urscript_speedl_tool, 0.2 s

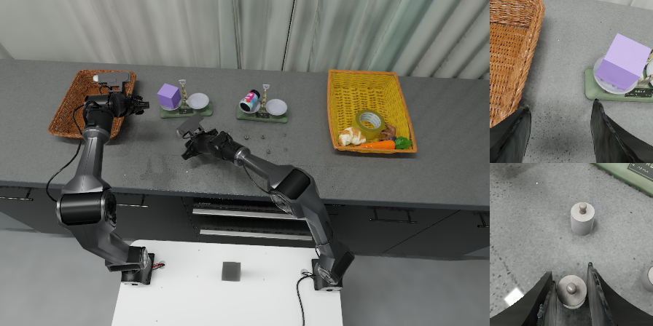R -167 848 572, -53 70 48, 67 0 74, 22. L -342 709 625, -6 71 71, 100 1 8, 50. Camera 882, 2 86 50, 100 -2 0

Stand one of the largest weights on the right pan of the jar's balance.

speedl(in_tool([0.014, 0.002, -0.011, 0.00, 0.02, -0.01]), a=5) # right
rq_move(208) # right
speedl(in_tool([0.000, 0.000, 0.000, 0.00, 0.00, 0.00]), a=5) # left
rq_move(127) # left
